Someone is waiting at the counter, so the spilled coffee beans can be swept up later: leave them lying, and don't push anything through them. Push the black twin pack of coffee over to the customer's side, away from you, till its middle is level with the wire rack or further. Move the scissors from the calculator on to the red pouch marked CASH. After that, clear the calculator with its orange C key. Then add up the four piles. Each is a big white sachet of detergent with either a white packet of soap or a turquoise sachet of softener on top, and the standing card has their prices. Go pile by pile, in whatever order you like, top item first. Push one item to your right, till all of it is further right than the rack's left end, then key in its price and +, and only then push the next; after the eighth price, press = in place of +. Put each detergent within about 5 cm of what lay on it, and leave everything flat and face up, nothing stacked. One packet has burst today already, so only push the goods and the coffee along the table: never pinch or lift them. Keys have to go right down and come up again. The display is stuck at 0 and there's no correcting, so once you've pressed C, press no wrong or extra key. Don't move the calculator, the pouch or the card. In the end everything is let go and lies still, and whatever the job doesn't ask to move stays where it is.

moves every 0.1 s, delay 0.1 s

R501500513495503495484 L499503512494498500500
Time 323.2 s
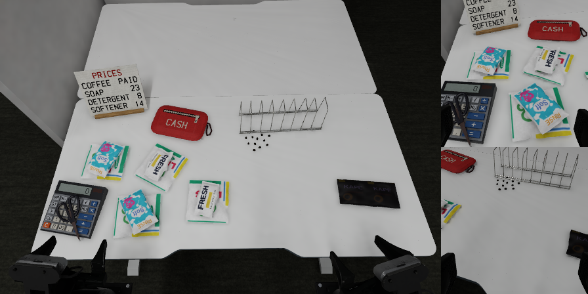C561 R570655275475550583596499529100 L425652278500547588599511494100

R502500526489506491484 L498507524488496500500
R505502537485508489491 L494510534484494499500
R507500542486508490500 L492510538485493497500
R511502543487508492500 L488511537487493495500
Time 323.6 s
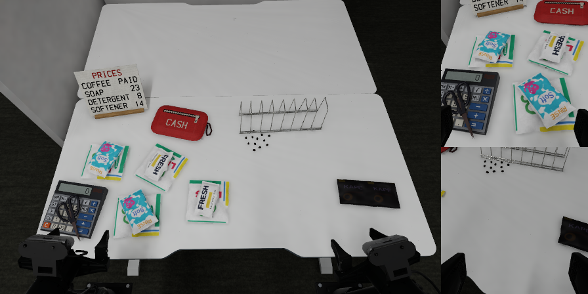C561 R571658281485564575597495523084 L423656285495560580599512497100

R515505543488508492500 L485512536488492494500
R519509541488507494500 L481515533490492494500
R521511539489506495500 L479517531491492494500
R522514536489505497500 L477518528492492493500
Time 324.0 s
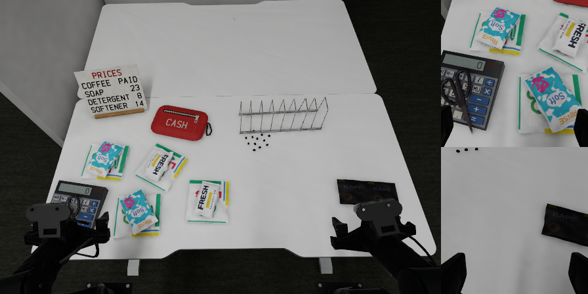C561 R577662293497577563598491515084 L419662295491573568600507506100

R523516534490505498500 L476520525492491493500
R526519531490506499500 L473521522493490493500
R527520529491506499500 L472523519493490493500
R529522526491506500500 L471524516494489493500
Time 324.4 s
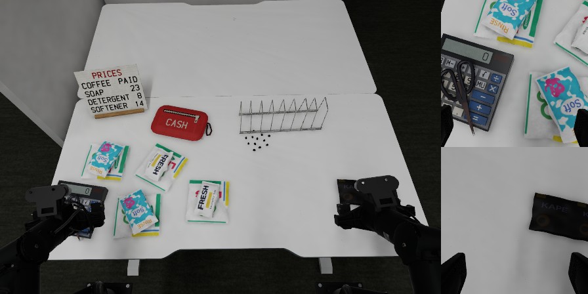C561 R584669301502586551599492510084 L411670301491581557599501515100

R530524524492505500500 L471525514494490493500
R530526521492505500500 L471526511495489493500
R530527519493505501500 L470527509495489493500
R531528516493505501500 L470527506495489494500
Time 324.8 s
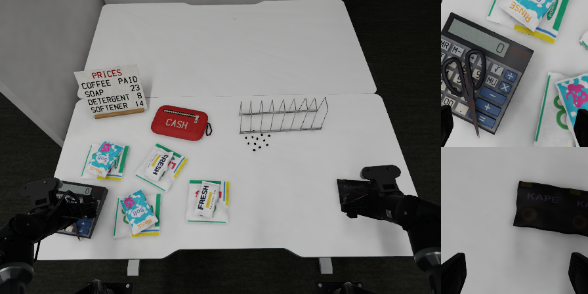C561 R593679307504592540600494504084 L403679305492587548596495526100

R531529513493505502500 L471528504495489494500
R531530510493505502500 L472529501495489494500
R531531508493505502500 L472530498495489494500
R522520507496504501500 L480520499497492496500
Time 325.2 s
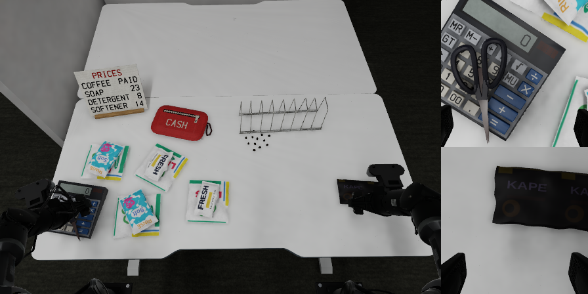C561 R601689308502596530600498498084 L394690305493591540592490538100

R520519505497503501500 L483518498498493497500
R519519504497503501500 L484518498498493497500
R520520503497503501500 L484519497497493496500
R515513504 L488513498498495497500
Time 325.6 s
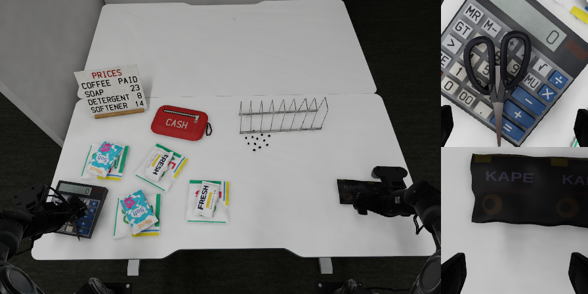C561 R607696308501597524600500495084 L389697303494593535589488545100

R513511504499502500500 L493507500500497499500
R512510503499502500500 L496502502
R512511502499502501500 L497501502
R511510502 L498502501
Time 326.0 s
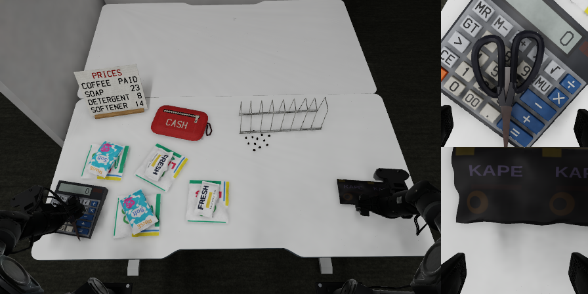C561 R610700308500598521600501492084 L387699303495594534587488547100

R510508503499501500500 L498502501
R509508503 L498501501
R510508503499501500500
R510508502499502500500
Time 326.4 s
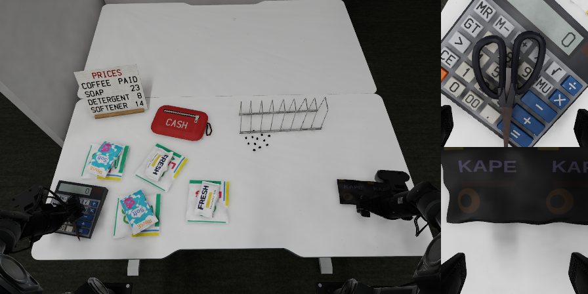C561 R611703307499598520600502491084 L387699303495594535587487548100

R509505502
R507503503
R506501504
R506501504
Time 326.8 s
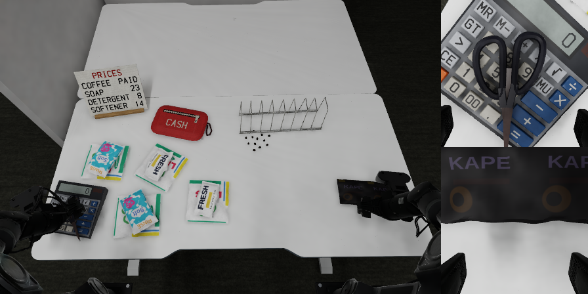C561 R612704307499598519599503490084 L387699303495594535587487548100

R506501504
R505501503
R504501502
R503500501
hold
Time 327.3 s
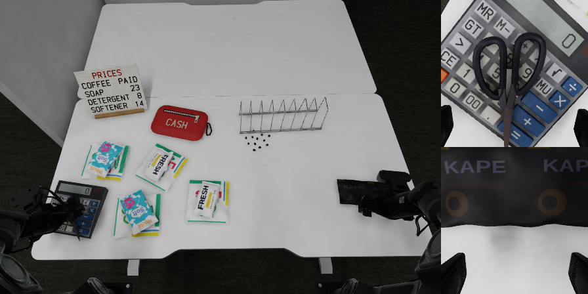C561 R613705308500598519599503489084 L387699303495594535587487548100

hold
hold
hold
R502510502501499500500 L500508498500500500460
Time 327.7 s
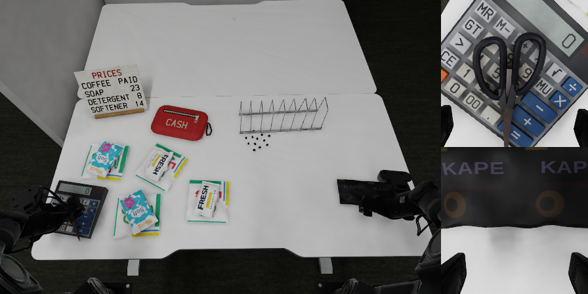C561 R614705308500598519599502489084 L387699303495594535587487548100

R503518503502499500500 L500514496501501501460
R504522504503500500500 L501518495501501501460
R501518502 L503515495500501500463
R499516499 L503514496500501500476
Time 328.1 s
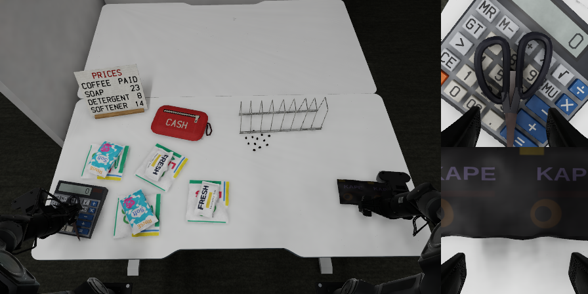C561 R616709310501598522600501491084 L386702303494593536587488547047

R497514497 L503513497500501499491
R496513496 L504514497
R496512496 L504513497
R496509496 L504509497
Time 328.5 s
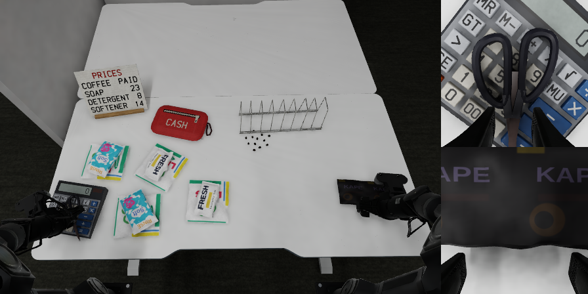C561 R616713310501597523600501491084 L386706303494593537587487547030

R496508495 L504509496
R496509495 L504509496
R496508495 L504509496
R496506495 L505508497
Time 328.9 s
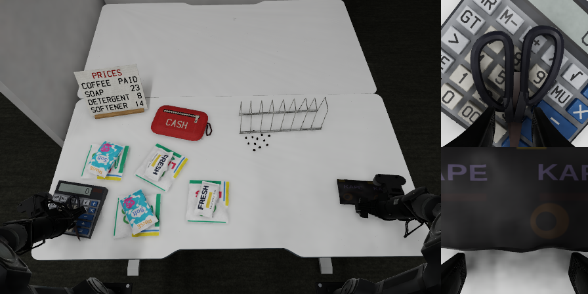C561 R616715310501597523600501491084 L385708303494593537587487547030

R496504495 L505506497
R495503495 L505505497
R495503495 L506504497
R495503495 L506503496
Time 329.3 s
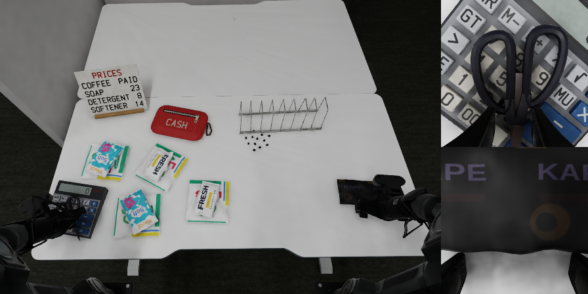C561 R616716310501597523600501491084 L385709303493592538587487547030

R495503495 L506503496
R495503495 L506503496
R495503495 L506503497
R495503495 L505502498
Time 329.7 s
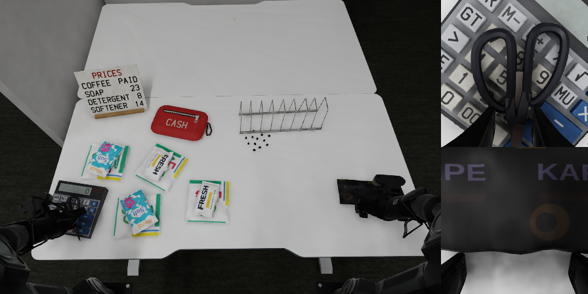C561 R616716310501597523600501491084 L385709303493593537587487547030

R495503495 L503502498
R496503495 L502501499
R495503495
R495503495
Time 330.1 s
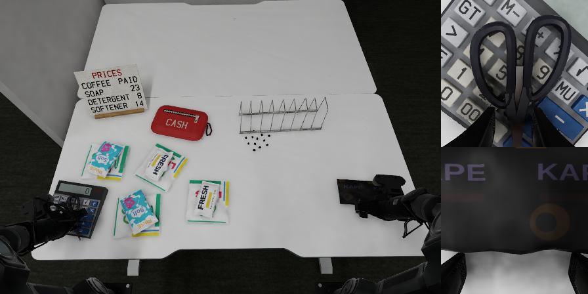C561 R616716310501597523600501490084 L386710302494593536587488547030

R495503495
R495503495
R495499497 L500500501500499500470
R496494499 L499499501500500500470
R496495505 L499499501500499500484
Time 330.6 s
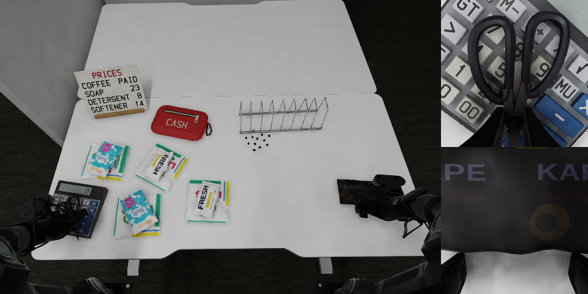C561 R616716310501597523600501490084 L386710302494593536587487547016

R497495511 L499499501500500501485
R498495520 L499499501500500501485
R498497524 L499499501500501501485
R499498530 L499495501
